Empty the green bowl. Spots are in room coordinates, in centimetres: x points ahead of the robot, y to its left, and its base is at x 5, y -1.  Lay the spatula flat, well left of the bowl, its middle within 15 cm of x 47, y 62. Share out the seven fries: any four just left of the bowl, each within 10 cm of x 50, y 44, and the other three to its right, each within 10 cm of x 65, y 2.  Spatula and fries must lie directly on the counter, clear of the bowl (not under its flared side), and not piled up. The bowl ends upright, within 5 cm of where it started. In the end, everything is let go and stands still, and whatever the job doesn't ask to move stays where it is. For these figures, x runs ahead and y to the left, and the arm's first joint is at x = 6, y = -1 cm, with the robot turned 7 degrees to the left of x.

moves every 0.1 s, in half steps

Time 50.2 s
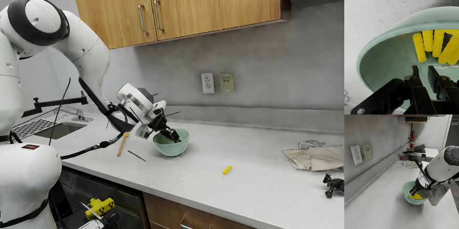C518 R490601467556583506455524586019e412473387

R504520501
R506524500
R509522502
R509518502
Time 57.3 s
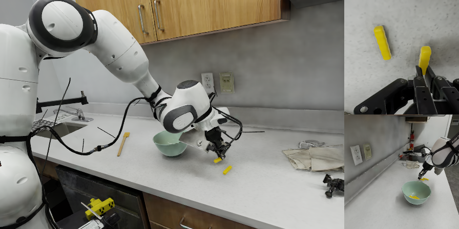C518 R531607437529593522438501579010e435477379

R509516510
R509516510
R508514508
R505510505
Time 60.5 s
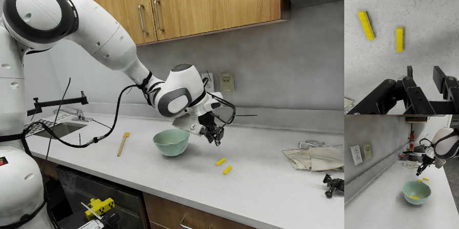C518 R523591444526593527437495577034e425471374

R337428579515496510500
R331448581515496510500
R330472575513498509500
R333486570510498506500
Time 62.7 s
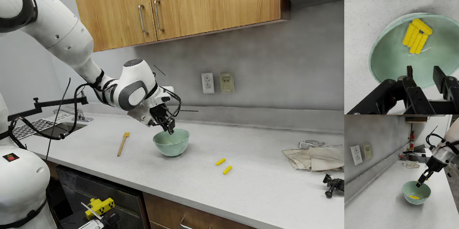C518 R480583464519591536435484574034e410464364

R518550528501496510500
R526572541500494515500
R531586554500492515500
R527586555501492510500
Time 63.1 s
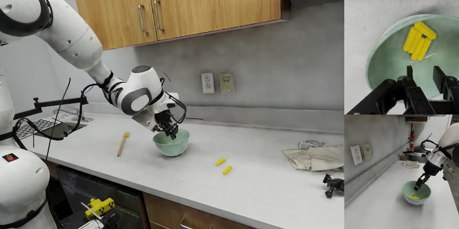C518 R482592466514592536435481574034e414466371

R522580552500494506500
R518566545501494504500
R514552538
R512538530
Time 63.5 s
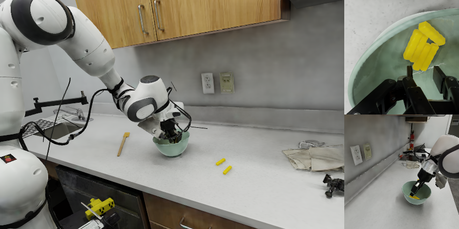C518 R484602470511593535435481573034e420471380

R511530526
R510522522
R508520521
R507512517
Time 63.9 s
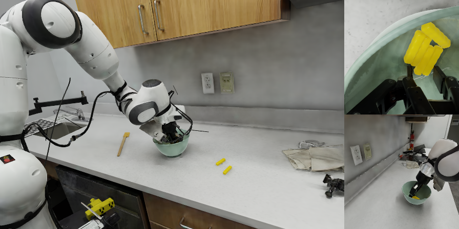C518 R484605472511593535434480573034e422473383

R506508515
R501504510
R495502505
R495502505
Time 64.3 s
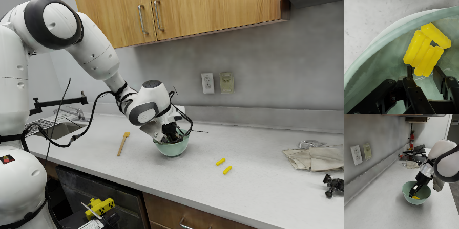C518 R484606472511593535434480573034e422473383

R495502505
R497508505
R498512507
R498512507
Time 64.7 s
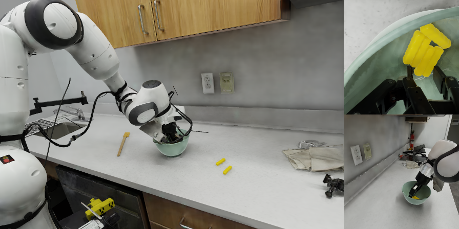C518 R484606473511593536434480573034e422473383

R497510505
R497510505
R497510505
R497510505
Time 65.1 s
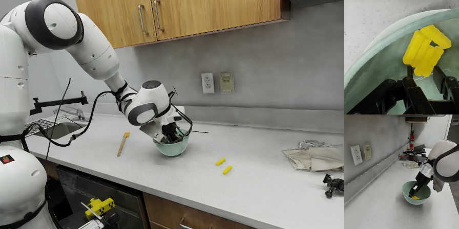C518 R484606473511592537434480572034e422473383

R499510504
R499510504
R499510502
R499510502
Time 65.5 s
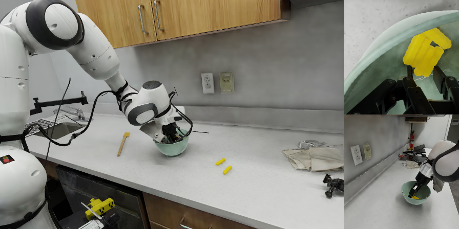C518 R484606473511592537434479572034e422474384

R498510501
R498510501
R498510499
R498510499
R498502499
R500494500
R502492501
R503492503
R502492501
R502492501
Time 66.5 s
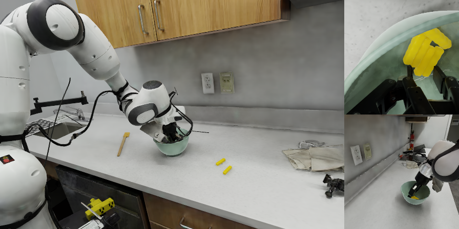C518 R484606474511592537433479572034e422474384

R502492499
R502492499
R501492498
R501492498
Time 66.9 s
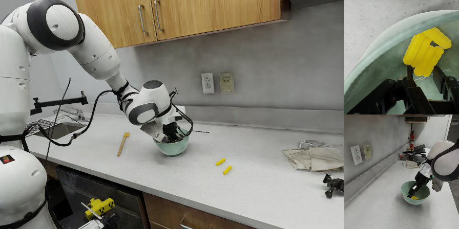C518 R484606474511592537433479571034e422474384

R501492498
R501492498
R501492498
R501492498
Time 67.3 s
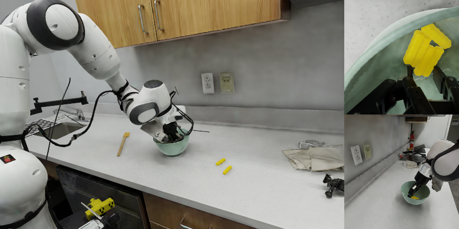C518 R485606474510593536433479572034e422474384

R499492498
R500492500
R498492501
R498492501
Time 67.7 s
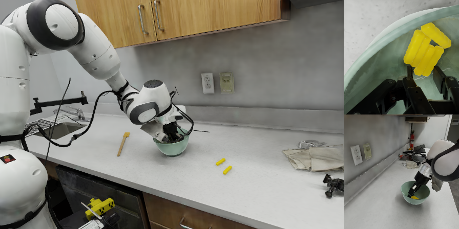C518 R485606474511593536434479572034e422474384

R497492497
R497490495
R497492497506498492500
R495494497510496485500
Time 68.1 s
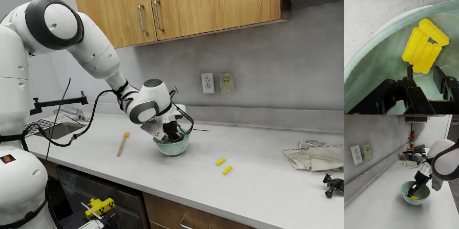C518 R485605474512592537433479572034e422474384

R495496497515494479500
R495498495516494475500
R499500490511494480500
R505504486507496486500
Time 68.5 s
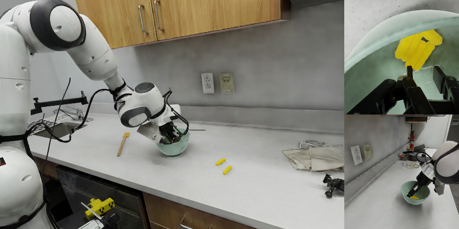C518 R483603476518588544430480568034e423473382

R508508485502498491500
R509510487
R507510488
R506510490
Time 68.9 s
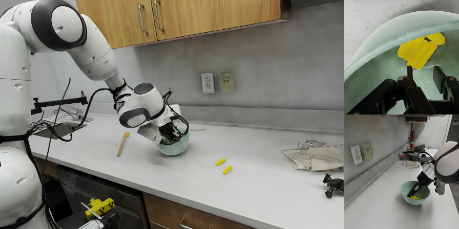C518 R484603475520587545429481568034e424474382

R504510491
R504508493
R503504497
hold
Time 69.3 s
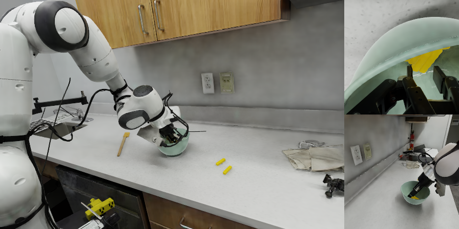C518 R484604474521587545429482568034e425474382

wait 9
R501504504
R502508506
R502514508
R503518510
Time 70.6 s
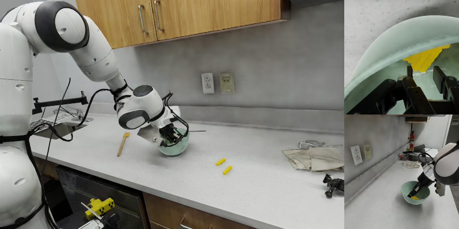C518 R484604474521587545428482568034e426474382

R505518509
R506520509
R508516506
R508514506
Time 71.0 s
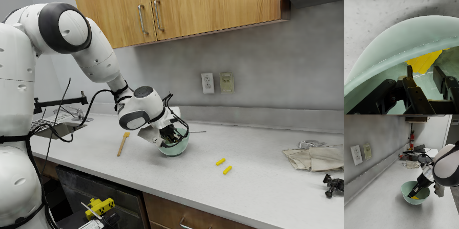C518 R484605475521587545429482568034e426475383

R505512505
R505512503
R504510501
R504510501
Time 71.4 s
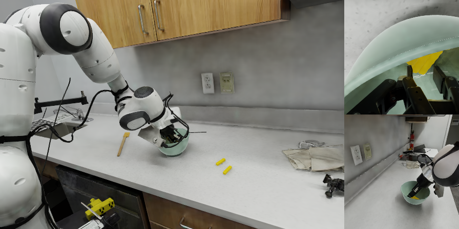C518 R485606475521587545429482568034e427475383

R504508501
R504506501
R502504501
hold
